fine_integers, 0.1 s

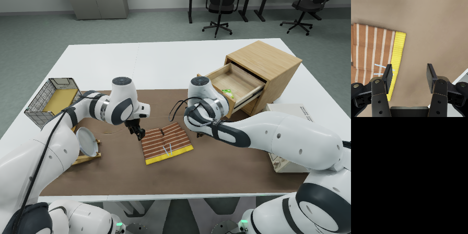R 387 -89 209, 0 -2 -100, -84 -55 1, 53. L 372 218 218, -4 4 -100, -68 -73 0, 56. Camera -123 12 956, 64 0 -77, -2 -100 -2
38679,-8857,20869,27483,-14910,103,5254,37153,21812,21787,-29031,11371,784,5633

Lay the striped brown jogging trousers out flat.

38595,-7385,17148,27058,-15838,8,5289,35645,20018,19560,-28431,13022,378,5701
